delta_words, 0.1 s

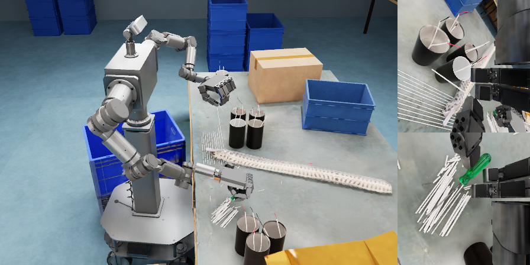R 190 1276 1307, -10 99 -14, -59 6 80, 15, tips -110 -55 139, -114 -81 133, -78 -86 134, -52 -80 42, -34 -101 42. L 129 1055 1829, 29 94 -19, 92 -34 -22, 9, tips -109 66 133, -99 76 130, -72 88 129, -47 83 40, -29 104 40. Camera 1325, 0 56 83, 100 0 0

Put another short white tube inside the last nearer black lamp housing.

R close 3t499500500i499500499m500500500r500500500l500500500 L right 47 up 14 away 34 tipnear 10 ccw 8 tipleft 7 close 1t500500500i499501500r500500500l500500500
